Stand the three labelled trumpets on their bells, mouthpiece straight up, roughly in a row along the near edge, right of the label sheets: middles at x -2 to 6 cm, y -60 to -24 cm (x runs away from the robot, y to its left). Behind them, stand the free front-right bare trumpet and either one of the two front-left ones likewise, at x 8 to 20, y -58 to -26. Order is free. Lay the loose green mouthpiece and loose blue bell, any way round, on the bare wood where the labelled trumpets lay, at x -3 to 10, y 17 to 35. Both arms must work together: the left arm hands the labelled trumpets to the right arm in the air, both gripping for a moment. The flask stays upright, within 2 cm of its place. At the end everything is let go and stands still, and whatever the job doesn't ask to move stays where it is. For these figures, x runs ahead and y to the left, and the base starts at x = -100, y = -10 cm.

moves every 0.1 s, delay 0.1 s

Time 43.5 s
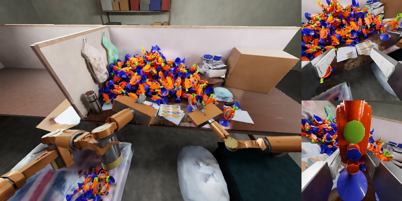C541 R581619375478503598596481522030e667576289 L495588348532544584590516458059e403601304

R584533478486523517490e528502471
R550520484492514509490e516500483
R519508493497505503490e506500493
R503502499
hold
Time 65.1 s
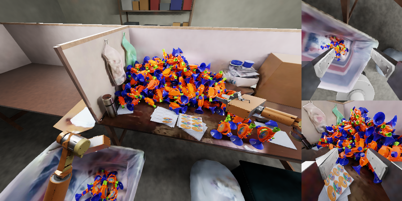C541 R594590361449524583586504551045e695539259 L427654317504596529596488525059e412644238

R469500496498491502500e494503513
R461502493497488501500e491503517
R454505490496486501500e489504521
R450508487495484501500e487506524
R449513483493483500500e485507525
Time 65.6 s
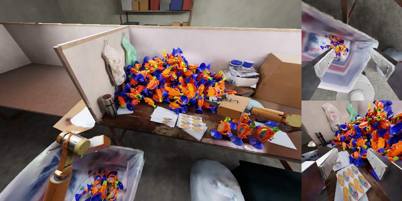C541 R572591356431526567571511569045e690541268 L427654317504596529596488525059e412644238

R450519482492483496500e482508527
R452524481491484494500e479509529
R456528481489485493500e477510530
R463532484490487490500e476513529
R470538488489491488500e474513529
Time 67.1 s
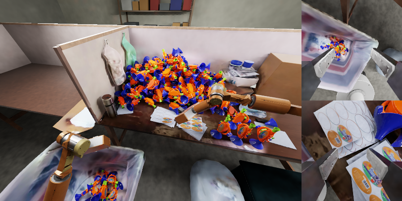C541 R545636363471588539581501558045e645560306 L427654317504596529596488525059e412644238

R507500525504519492500e471511510
R507497521503518493500e474510508
R507496517503516494500e477509506
R506495513504514496500e481507505
R504495510504512497500e485505503
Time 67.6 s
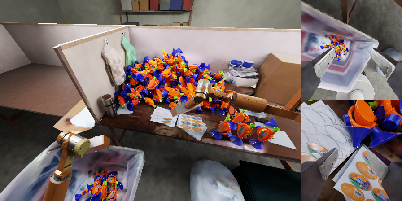C541 R549635373497586550595487528045e632565310 L427654317504596529596488525059e412644238

R503496507503508498500e489504502
R501498503501504499500e494502501
Re498501500
hold
hold
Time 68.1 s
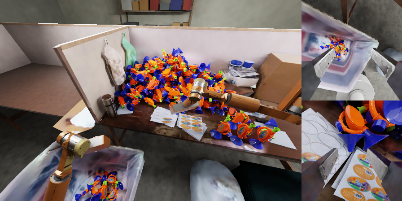C541 R550634375503585552597485520045e628567311 L427654317504596529596488525059e412644238

hold
hold
R500505502500501500489
R500511503500501500489
R500514502
R500514502
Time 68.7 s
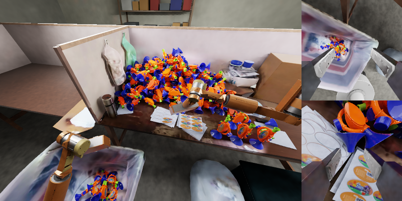C541 R550637376503585552597485520035e627568311 L427654317504596529596488525059e412644238

R500514504
R500512506
R500512507
R500509505
R500509505
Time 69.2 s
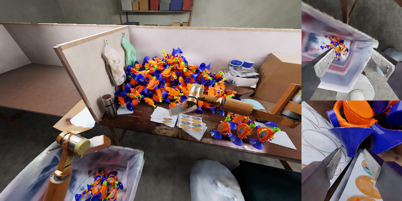C541 R550644379503585552597485519035e626571311 L427654317504596529596488525059e412644238

R500510506
R500506503500500500466
R500501501501500500466
R500500500500500500474
R501500500500500500474
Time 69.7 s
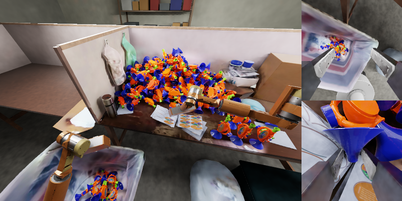C541 R550646381503585553597485519027e625573310 L427654317504596529596488525059e412644238

R500500500500500500474
R499492495
R499485491
R491479491
R484476492500501501490
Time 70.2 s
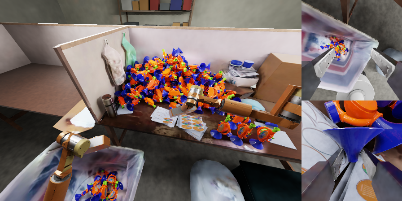C541 R550643377504586552597484519027e624571311 L427654317504596529596488525059e412644238

R475474492
R469471493499501501490
R467472493
R469473494499501502490
R473476495
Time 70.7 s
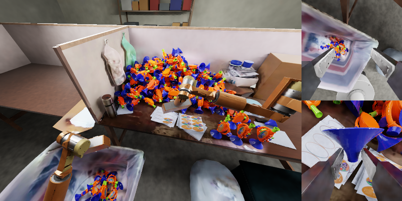C541 R535630374503587550598487518027e615567315 L428655319504596529596488525059e412645239

R476479495
R486488497
R496496500
hold
hold
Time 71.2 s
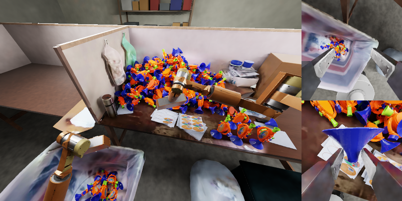C541 R528622372502586550598488518027e606564315 L427654317504596529596488525059e412644238

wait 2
R487504500499497501490e493502500
R453515501498488504490e475509499
R414526498499478506490e454517496
R393532492500473508490e441521491
R390531485501473509490e439521487
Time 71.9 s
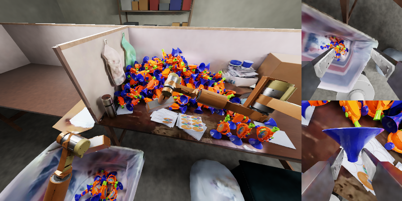C541 R497632373481586547589495545027e594569314 L428655318504596529596488525059e412645239

R408525483503478507490e447517485
R441515487502487505490e465511489
R476505492500495502490e486504495
R496501498
hold
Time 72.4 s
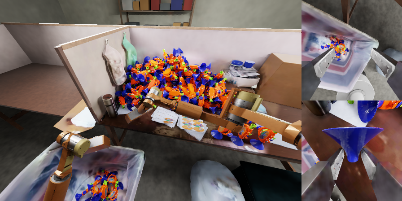C541 R471639366465583543578501563027e577575309 L427654317504596529596488525059e412644238

hold
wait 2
R500506501
R500512501
R500512500
R499510500
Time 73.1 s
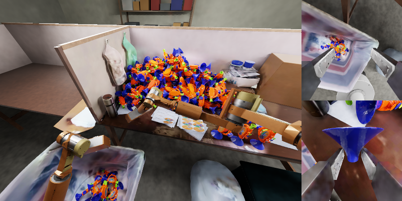C541 R471642368465583544578500562027e576575308 L427654317504596529596488525059e412644238

R500509500
R500507500
R500505500
R500502500501500500516
R500500500501500500516
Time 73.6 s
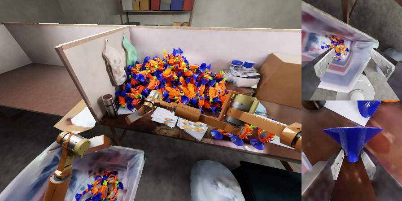C541 R471645368465583544578500563032e576577308 L427654317504596529596488525059e412644238

R500500500500500500510
hold
hold
hold
R503490496
R506481492
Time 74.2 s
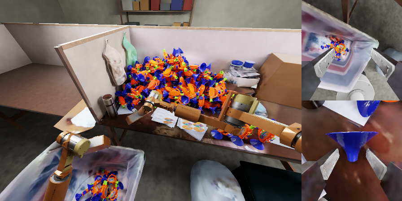C541 R471644367465583544578500563043e579577308 L427654317504596529596488525059e412644238

R512476496502497503500
R515473501503494506500
R518479507504492508500
R515484508504491508500
R514488509503493507500
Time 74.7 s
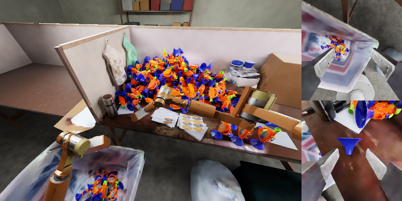C541 R478632368452576544570504571043e593575311 L427654317504596529596488525059e412644238

R512490508503493507500
R507495505502496504500
R504499502
hold
hold
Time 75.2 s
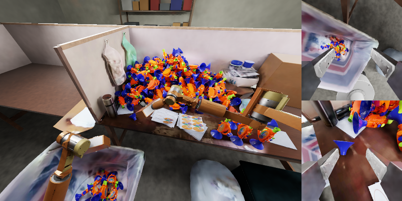C541 R481629370444572542565505576043e603576312 L427654317504596529596488525059e412644238

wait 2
R507502508502500499500e504500500
R528508527505499496500e515498500
R551514545509498493500e527497500
R567517555511499491500e534496499
R565514549510499491500e531496499
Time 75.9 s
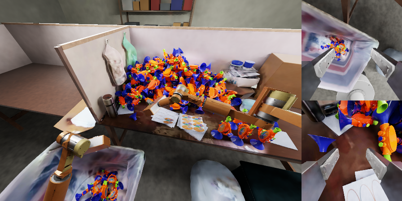C541 R499634386449571550563491577043e610575312 L427654317504596529596488525059e412644238

R544508531506499494500e520497499
R519503513e509498499
R503501502
hold
hold
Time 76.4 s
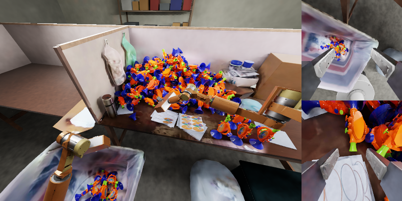C541 R511636394453571553562483577043e616575311 L427654317504596529596488525059e412644238

hold
R498504503
R497509507500501500500
R496512507
R495511507500501500500
R496509505
R496508505
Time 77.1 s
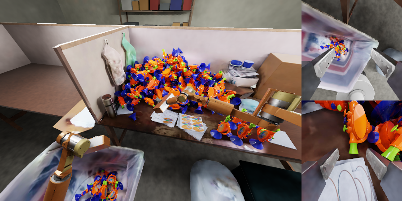C541 R509642397454571554563483576043e611577311 L427654317504596529596488525059e412644238

R495509507
R494510507
R494508505
R494507505
R494508506
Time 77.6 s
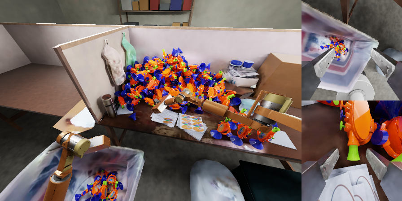C541 R506646401454571554563483576043e606579311 L427654317504596529596488525059e412644238

R496505503500501500460
R500500500500500500500 B500500500
R500500500500500500521
R499499499500501501526
R499500500500500500513
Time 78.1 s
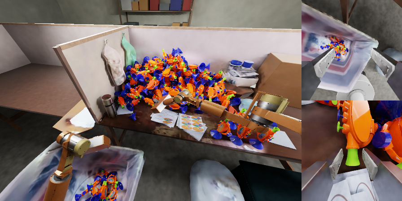C541 R507647403454570555564483575043e605581312 L428655319504596529596488525059e412645239

hold
hold
hold
hold
R499500498500500500482
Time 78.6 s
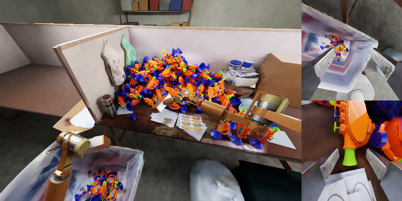C541 R506647403454570555564483575043e605581312 L428655319504596529596488525059e412645239

R498500496500500500482
R498501498500500500492
R499502500
R500502500500500500475
R500501500500500500476
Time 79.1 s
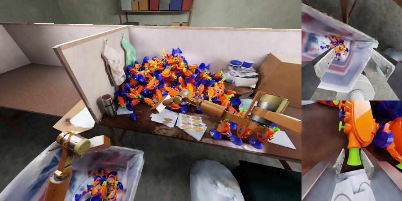C541 R505648402454570554563483576019e604581312 L428655319504596529596488525059e412645239

R500500500500500500482
R500500500500500500482
R500500500500500500482
R497499496499504499490
R493498491499508499490
R493497488499509498490
R496497488498509497490
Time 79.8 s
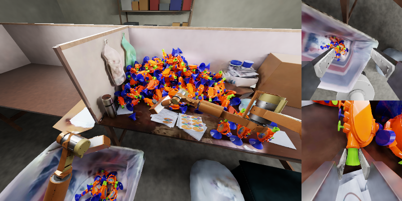C541 R504647399460571558570483569019e602580312 L428655318504596529596488525059e412645239

R496497487497509497490
R497498491498506498490
R496497491498507498490
R495497489497510497490
R493497488496511497490
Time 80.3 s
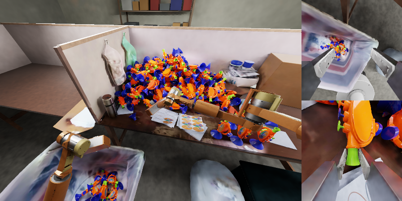C541 R500645392473576559579483558019e595576312 L427654317504596529596488525059e412644238

R496495488494511495490
R498492489491511494490
R502492490493507496490
R507495490497502498490
R511497490
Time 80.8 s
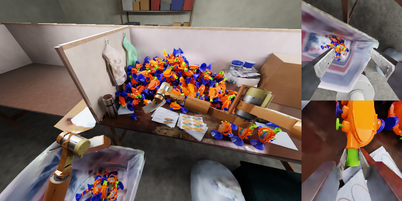C541 R501642386487584553585482549018e587572312 L427654317504596529596488525059e412644238

R512497490498500499490
R510498494
R507496492499499499490
R506495489498499499490
R506494489498498499490
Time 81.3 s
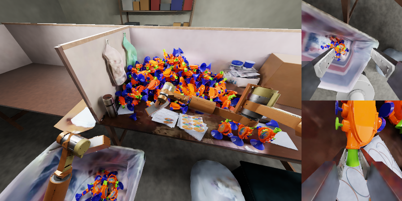C541 R506642381489586550585482550018e592572313 L427654317504596529596488525059e412644238

R506493490
R506494490499499499490
R511487486498495498490
R515480482497491498490
R521476486495488497490
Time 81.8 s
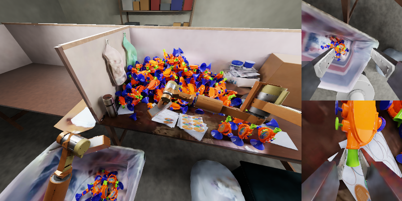C541 R511637373487588545580482558018e600569314 L427654317504596529596488525059e412644238

R524476490494486496490
R526475495493486495490
R526476497493486495490
R525476497493485495490
R525475497492485495490
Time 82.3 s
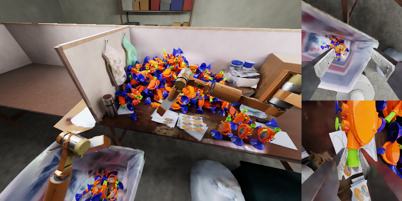C541 R524624369485595529557484581018e612560315 L427654317504596529596488525059e412644238

R524475497492485495490
R524475498493485495490
R524476497493485495490
R524476497492485495490
R524476497492485495490
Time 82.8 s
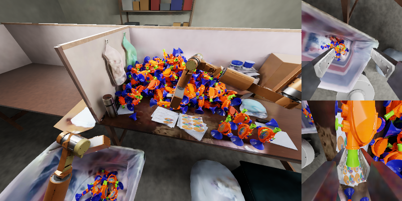C541 R537612367489599510530493595018e616550316 L427654317504596529596488525059e412644238

R523476497493485496490
R524476497493485495490
R525475496492485495490
R524475496492485495490
R523476497493485495490
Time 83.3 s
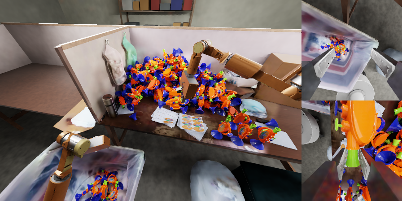C541 R550599365498600493501507600018e614541316 L427654317504596529596488525059e412644238

R523476497493485495490
R524475497493485495490
R523477497493485495490
R522477497493486495490
R519480497494488496490
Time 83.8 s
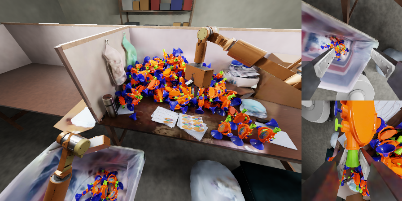C541 R563587363511598481473521594018e610533316 L427654317504596529596488525059e412644238

R517482498495489496490
R509490499498494498490
R501497500
hold
hold
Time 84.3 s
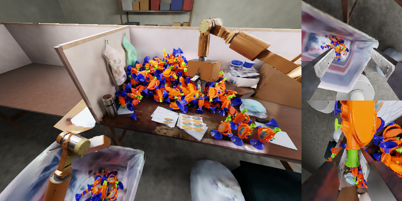C541 R567582363516596478465526590018e608529315 L427654317504596529596488525059e412644238

hold
R508507499500502494490e499502500
R528524497503504481490e500510501
R550541495508506466490e504519502
R567547494513506456490e505525503
R572542494518502452490e506528502
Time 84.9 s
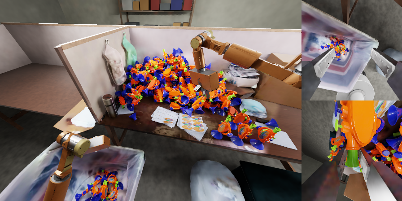C541 R587596361555582486486526596018e609535316 L427654317504596529596488525059e412644238

R569533494521497453490e506528501
R556522494521493460490e506525501
R539513495518491470490e505520500
R521507497511493482490e502513500
R507502499504497494490e500505500
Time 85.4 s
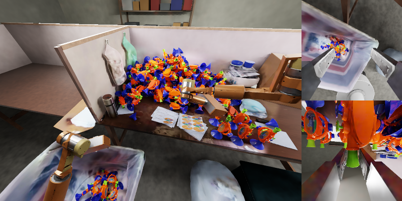C541 R612608358594532514485501599018e612546316 L427654317504596529596488525059e412644238

hold
hold
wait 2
R500506500499500499490
R500512501
R499513501499500499490
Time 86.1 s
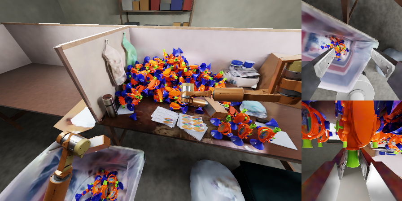C541 R612609359594531514485500599018e611548316 L427654317504596529596488525059e412644238

R499511500
R499510500499500499490
R500508500
R500506500
R500503500500499500525
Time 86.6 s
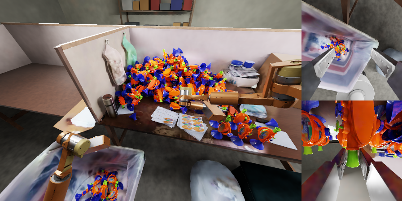C541 R612614359594530514485502599018e609551316 L427654317504596529596488525059e412644238

R500501500500499500525
R500500500500500500514
hold
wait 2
R493490499
R486481498
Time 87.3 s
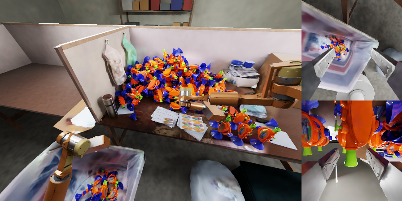C541 R612614358595529514485502599042e610549316 L427654317504596529596488525059e412644238

R491473498501501504500
R498465499502502508500
R513466501504503512500
R525470502505503515500
R531472503505504516500
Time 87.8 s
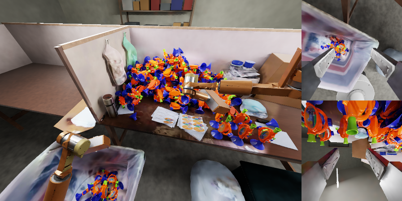C541 R614598358589544513488495599042e620539314 L427654317504596529596488525059e412644238

R531473502505504516500
R530473502505504516500
R530474503505504515500
R530474503505504515500
R530474502505504516500
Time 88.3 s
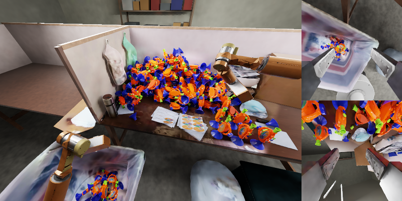C541 R629584360573567512498484599042e645528305 L427654317504596529596488525059e412644238

R530473502505504516500
R530473502505504516500
R528475502505504516500
R527476502504503515500
R524480502504503512500
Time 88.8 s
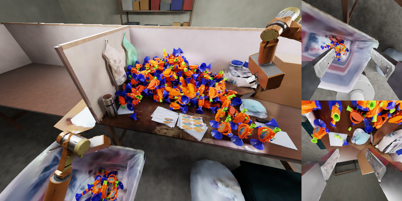C541 R644571361552584515510477597042e664522293 L427654317504596529596488525059e412644238

R520482502504503510500
R512489500502502506500
R503497500
hold
hold
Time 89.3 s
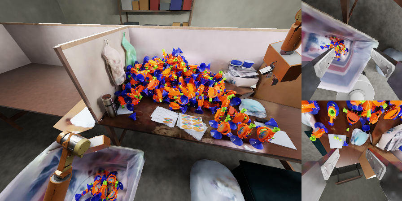C541 R649565362544588517516474595042e670522288 L427654318504596529596488525059e412644238

hold
R500502500e500501500
R501506501501503502500e500502500
R501511503502507504500e500504501
R501517504502511505500e500506502
R502522505503514507500e500508502
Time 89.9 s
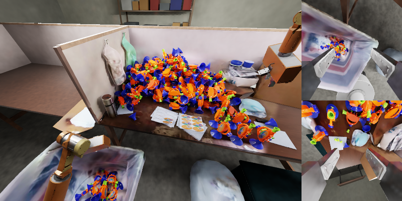C541 R649570363541590515526473593042e671523288 L427654317504596529596488525059e412644238

R502527506504517508500e501510502
R503530506504520508500e501511502
R505534507504523509500e501512502
R506536507504526510500e502513501
R507538506504528510500e503514500
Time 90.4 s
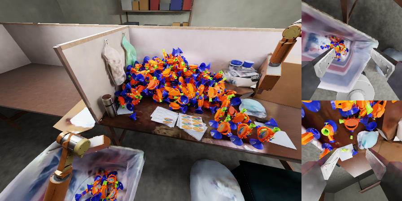C541 R651586366530595508564474572042e671529288 L427654317504596529596488525059e412644238

R509540505504530510500e504515500
R511540505504531509500e504515499
R511539505504532509500e504514499
R513540503504534508500e504515498
R515539502503534507500e504515498
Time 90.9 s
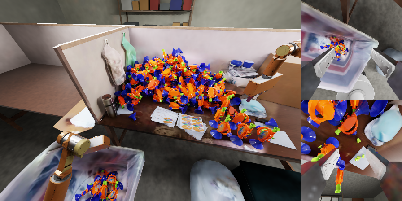C541 R656607369516599503597484519042e673537288 L427654318504596529596488525059e412644238

R516536502503532507500e503513498
R518535502503532506500e504512497
R518532501502531505500e503512498
R518529500502529504500e503511498
R518526499502527503500e503510497
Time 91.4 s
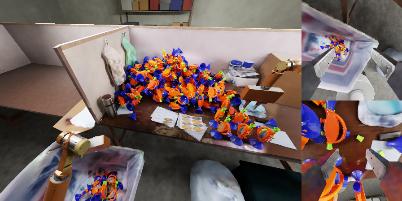C541 R665625370506600502591495460042e675543287 L427654318504596529596488525059e412644238

R517523499501524503500e503509497
R515519499501520503500e502507498
R513515499501516502500e502505498
R510510499501512501500e502504498
R505506499501507500500e501502499
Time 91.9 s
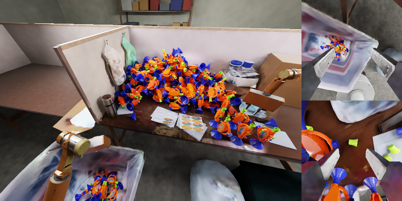C541 R672634370502600502572500431042e676546286 L427654318504596529596488525059e412644238

R502502500e500501500
hold
hold
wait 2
R500506501
R500512501500501500500
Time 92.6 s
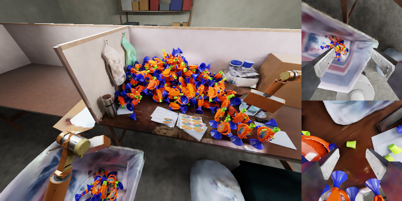C541 R673635370503600503570500429042e676547286 L427654318504596529596488525059e412644238

R500514501499502500500
R500514501
R499511501500501500500
R499511501
R500513501
